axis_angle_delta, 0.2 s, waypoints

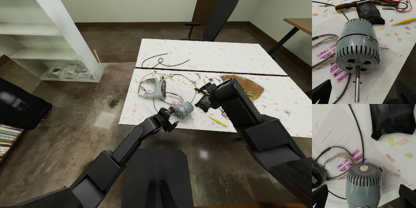R 529 -261 161, 30 17 -94, -75 -56 -34, 89. L 430 -73 111, 49 -72 -49, -83 -56 1, 79. Base. Camera 216 29 620, 51 0 -86, 1 -100 1

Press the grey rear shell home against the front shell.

right position: 0.0 0.0 0.0; gripper: 9.0
left position: 0.2 0.1 0.4; rotation: -0.45 -0.80 0.39 0.5; gripper: 8.0
base: 0.0 0.0 0.0
